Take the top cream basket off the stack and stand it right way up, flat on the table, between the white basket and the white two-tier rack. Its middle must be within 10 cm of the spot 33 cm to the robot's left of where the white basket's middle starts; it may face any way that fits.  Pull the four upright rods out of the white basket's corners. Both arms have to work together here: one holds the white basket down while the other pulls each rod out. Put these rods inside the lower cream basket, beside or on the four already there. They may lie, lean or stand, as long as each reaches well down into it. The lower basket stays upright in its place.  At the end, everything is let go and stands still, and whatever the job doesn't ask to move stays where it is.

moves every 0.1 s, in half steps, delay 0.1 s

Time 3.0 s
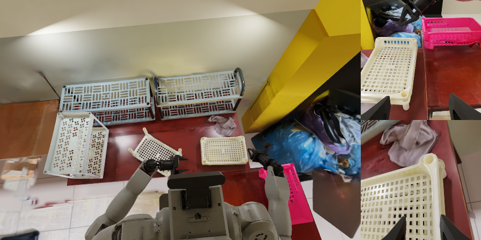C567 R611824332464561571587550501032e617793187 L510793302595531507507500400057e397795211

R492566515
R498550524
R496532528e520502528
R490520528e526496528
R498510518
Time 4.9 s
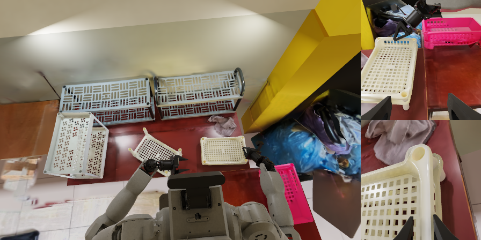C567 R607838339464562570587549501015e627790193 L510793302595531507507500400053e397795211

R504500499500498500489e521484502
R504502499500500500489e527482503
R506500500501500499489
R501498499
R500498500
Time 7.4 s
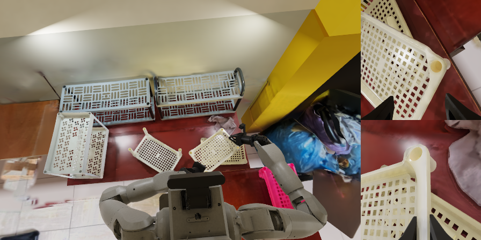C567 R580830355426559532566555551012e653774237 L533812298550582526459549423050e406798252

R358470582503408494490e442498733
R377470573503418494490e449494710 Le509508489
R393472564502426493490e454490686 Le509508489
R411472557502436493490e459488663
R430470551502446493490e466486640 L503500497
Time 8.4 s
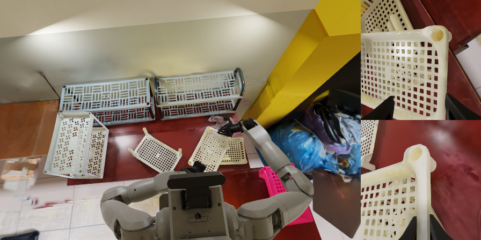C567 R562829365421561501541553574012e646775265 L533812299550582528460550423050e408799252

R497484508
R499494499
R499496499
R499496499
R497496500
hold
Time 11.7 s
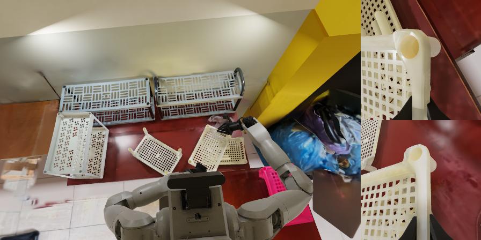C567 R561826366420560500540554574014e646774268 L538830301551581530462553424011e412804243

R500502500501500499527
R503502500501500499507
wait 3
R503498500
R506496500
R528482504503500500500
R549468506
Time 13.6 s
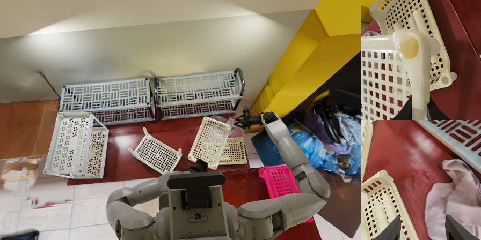C567 R589813376420558516542535584042e657760263 L538808308550576542471560426011e414804248

R506500451523478498500 L424434548507480496490
R511500438527476500500 L394472521500484500490
R515502437528476498500 L374492510497486503490e424474423
R515504437527474497500 L358502500498486504490e414466395
R512504440526476495500 L356510486497488503490e404452379
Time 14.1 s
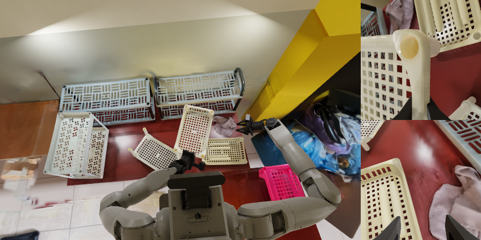C567 R590811364417554514525513596042e662753256 L516793319544572554484565426011e406800242

R509502456519484497500 L350512475496490501490e389430371
R510502469511488498500 L335514475497490503490e378406365
R508502488504494499500 L323510479500488503490e374382360
R504502496 L313510474497488503490e372356352
L296506473497488503490e369328340
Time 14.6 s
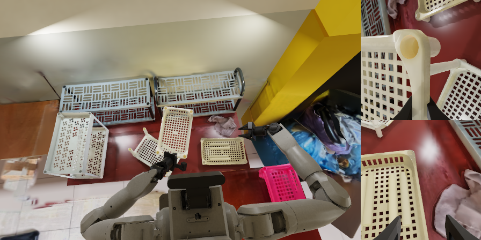C567 R592811357417554511514500599042e666747252 L491794317541572556490565424011e389790221

L276506470498486504490e378310324
L255502464498484507490e396302305
L233498458498484510490e427312282
L206494447498482518490e460330259
L180490436497480527490e495348241
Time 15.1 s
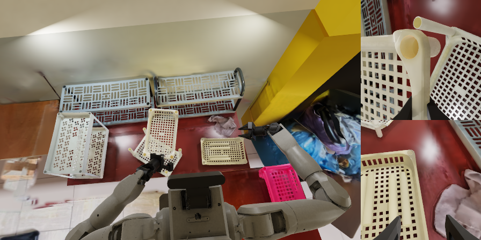C567 R592811357417554511514501599042e666747252 L472796316537573558494564423011e381779206

L153488425496478537490e527366231
L126488412495478545490e555384226
L107490407492476556490e567398240
L091494401487476569490e575412257
L086500402484476583490e570422286
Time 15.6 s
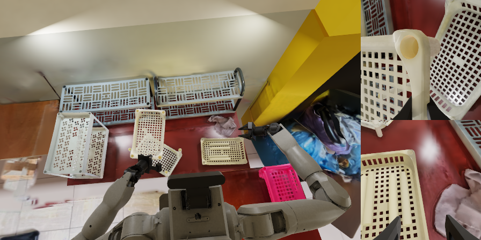C567 R592811356417554511514501599042e666747252 L454794315530574560494565424011e381773191

L088506407481476594490e561434319
L117508412479478593490e560452350
L162510420478480585490e560472382
L238510428480482564490e549482411
L341510445486486538490e533490445
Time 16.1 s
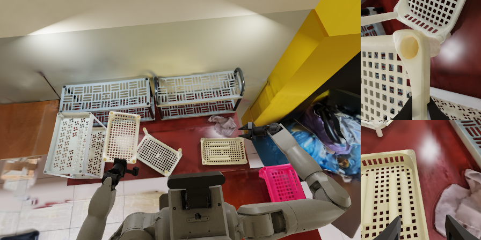C567 R592811356417554511514501599042e666747252 L410793308497582558477556420011e387769174

L456516473491494508490
L519510497497504494490
L503496503
L493494504
L496498501
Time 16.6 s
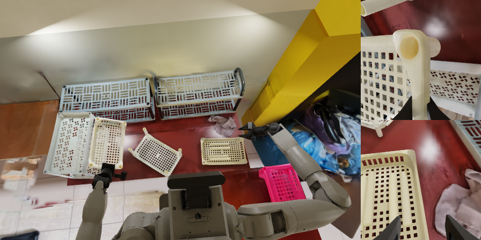C567 R592811356417554511514501599042e666747252 L397796302487584553475549416011e391768167

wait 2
L496506501
L494516503499500501490
L494546503497500503490e539548504
L494572503e558562501
L499596501
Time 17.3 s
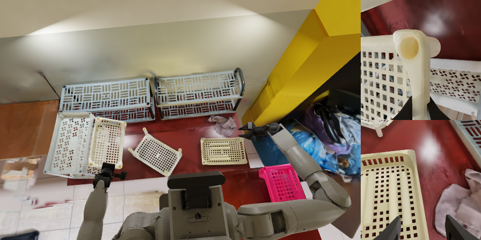C567 R592811356417554511514501599042e666747252 L396800303485584552473547416011e393770167

L499608499
L497612494e554538491
L497612494e558544495
L500602497
L503592497
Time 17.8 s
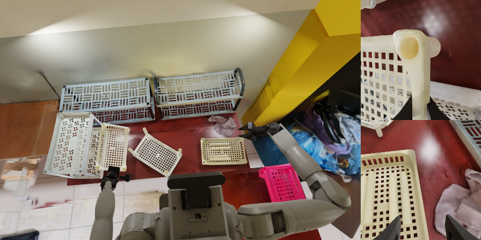C567 R592811356417554511514501599042e666747252 L395827303485584552474547416011e406781166

L500570497
L496556501500500497490e532526506
L500548500499500479490e535530509
L506544500500498462490
L501536499501498450490
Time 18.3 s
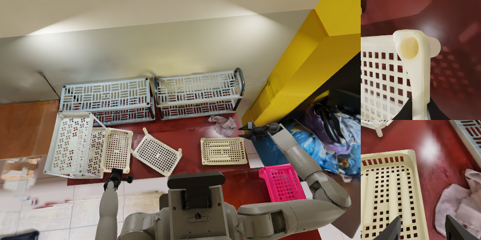C567 R592811356417554511514501599042e666747252 L396844303494585552477549416011e412786167

L496532501501498445490
L496526501502498452490
L499524501500500462490
L503516500500500476490
L501508501499500487490e511514512
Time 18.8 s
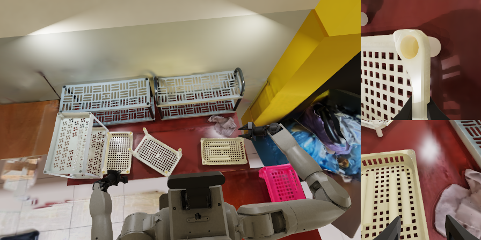C567 R592811356417554511514501599042e666747252 L396851302526581552500554416011e412789171

Le514512506
L504498502
L504500499
L504500499
hold
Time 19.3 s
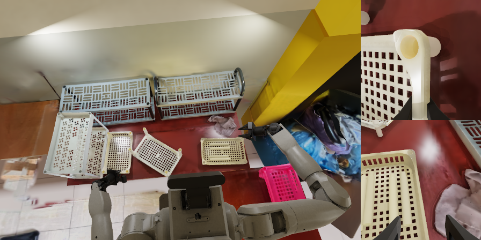C567 R592811356417554511514501599042e666747252 L395851303529581552501554416011e413790173

L501500499501500499522
L501500499500500500522
L501502499500500500518
hold
hold
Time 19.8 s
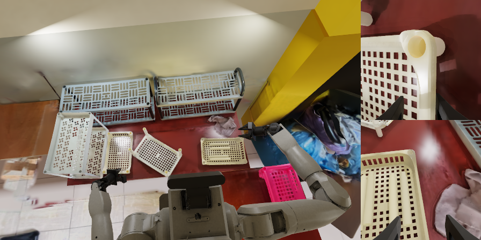C567 R592811356417554511514501599042e666747251 L396851303529580553501555416031e413791173

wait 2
R488500492507502505500
R475500485511502509500
R446504462518502516500 L500496497
R456502467515504513500 L500496497
R440504452519504518500 L501492499
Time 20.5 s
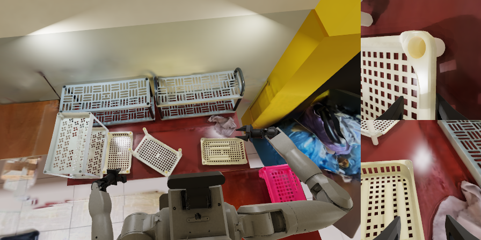C567 R586811354413547518516492598042e667746249 L396851303529580553501555416031e414790172

R421502447530506524500 L505476485e515500486
R398502425534504531500 L510458475e521494475
R393510419528504531500 L522446471499494493500
R390512419524506529500 L535446470495488488500
R389508423520506528500 L553448475491474478500
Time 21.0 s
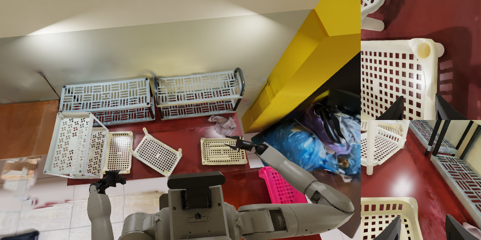C567 R566810341408521533526469591042e666749241 L398842299529580553505554416031e418790168

R390502425517506528500e460590445 L566452480490464468500e579524482
R392502430513506526500e451596441 L581458491487458463500e601538494
R390502430507506526500 L592464497487454460500
R388502429501502521500 L607472513489454458500
R392504433495500518500 L614482517489456461500
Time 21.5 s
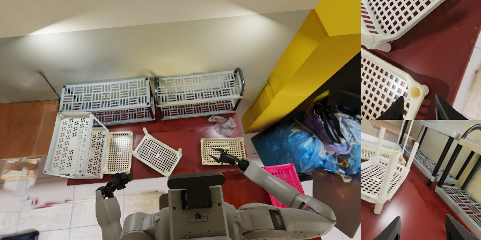C567 R540812324408498538536464586042e657768230 L415832295533578554546537419031e436795165

R400506442492500515500 L615492522489458461500
R403504445489500515500 L612496524489458461500
R402504441487496512500 L606510541490464468500
R399504438483492511500 L598522559492470477500
R402504441478490509500e443554474 L586532576495480483500e539526548
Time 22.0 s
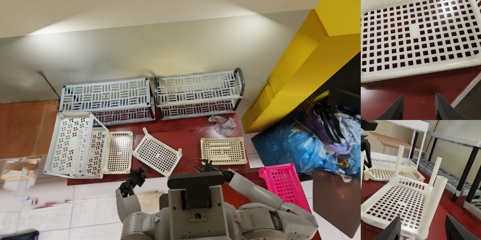C567 R516815308407492537537476590042e645783222 L444832302537573558579509439031e462801169

R402502444476488506500e441552478 L575542581498484486500e515528552
R405500447474488507500 L550536560498492491500
R407500447477486508500 L529524541499494496500
R431500463483490505500 L510510520
R455496487490496504500 L502504509e472502499
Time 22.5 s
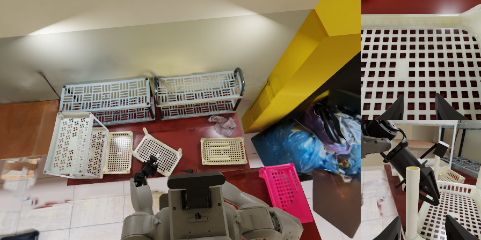C567 R493818292404496526526497596042e633793217 L458840316537571561585500448031e468806179

R482496501 Le466500493
R494500503 L496504496
L493504495
L500502497
hold
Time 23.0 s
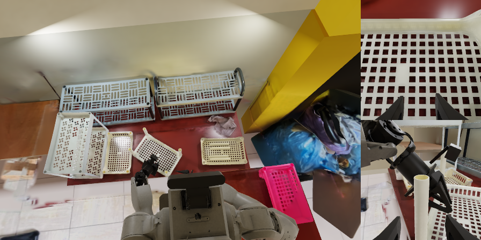C567 R489817291404495526526500597042e629796217 L459840317537570561585501448031e465806179

hold
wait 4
R491500502 L501510504500500500540
R486498505 L504518507500500500540
R473498509 L508532514500500500540
R463494510 L513540520500500500523e485506514
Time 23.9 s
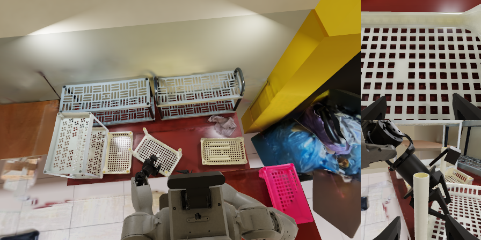C567 R488818292403496525525500597042e628797218 L458843317536571560586500448071e465806179

R457494510 L512538522500500500511e480506513
R458492511 L508532514
R458494514 L494522505
R458494514 L494518500
R466494510 L496516496e482498492
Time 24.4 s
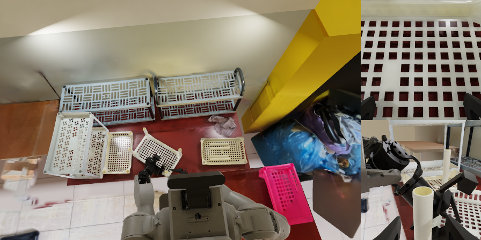C567 R478817294403496525525501597042e620802220 L461852320537571559585500448087e463807181

R474494507 L494516497e479498492
R486498505 L493518495
R496500504 L493520495
L495520494
L495518494
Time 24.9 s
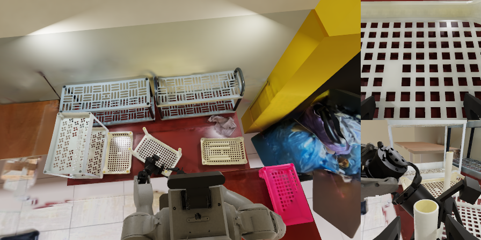C567 R474817295403495525525501597042e616805221 L461852321538569562585501447087e461807181

L496518493
L496518493
L496518493
L496518493
L496518493
L496518493
L495518491
L495518494
L496518493
L496518493
L493518493
R500500500500500500460 L495518494
R500500503500500500460 L496520493
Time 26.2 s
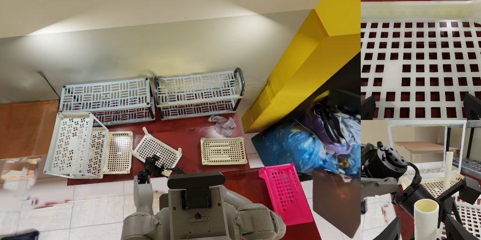C567 R474817295403495525525500597035e616805221 L461852321537569562585501447087e461807181

R500500503500500500471 L496520493
R501498504500498500481 L496522493
R500500503500498500481 L495522491
R500500503500500500481 L495520491e489498497
R500496500 L495520491e487498495
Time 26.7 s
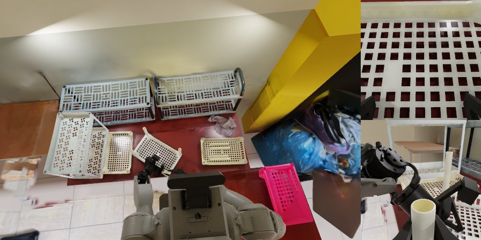C567 R474817296403495525525500597019e616805221 L461852321537569562585501447087e461807181

R500492497 L495522491
R500482497 L495522491
R500470497 L495522491
R500460497 L493522490494498500500
R499448493501498504490 L493522490493498501500
